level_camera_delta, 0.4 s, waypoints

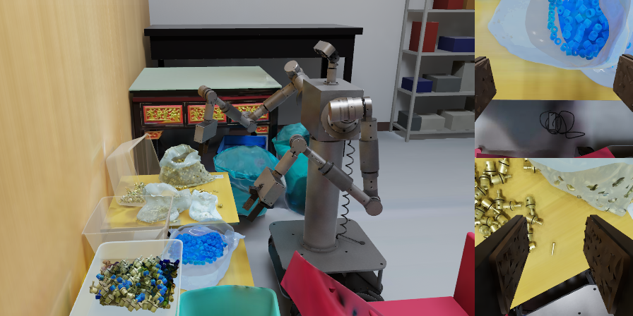R -175 696 1990, -17 98 8, 41 0 91, 34. L 42 692 1333, -58 81 -9, -14 1 99, 78. Camera 902, 0 34 94, 100 0 0

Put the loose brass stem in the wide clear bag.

R540623473497507497498 L500500500500500500500
